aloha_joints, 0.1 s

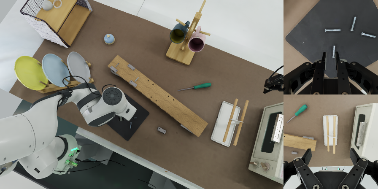R joints -1 6 6 -79 -2 82 6, 565 -369 381, -5 -5 -100, 0 -100 5, 88. L joints -25 -14 -17 -155 -5 141 22, 317 182 41, -1 3 -100, -82 -57 -1, 22. Camera 228 16 979, 23 10 -97, 41 -91 0
[-0.431, -0.251, -0.298, -2.714, -0.092, 2.459, 0.379, 0.25, -0.025, 0.110, 0.102, -1.375, -0.042, 1.427, 0.103, 1.00]

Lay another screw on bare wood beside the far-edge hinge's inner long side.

[-0.454, -0.251, -0.289, -2.766, -0.125, 2.540, 0.448, 0.25, -0.025, 0.110, 0.102, -1.375, -0.042, 1.427, 0.103, 1.00]
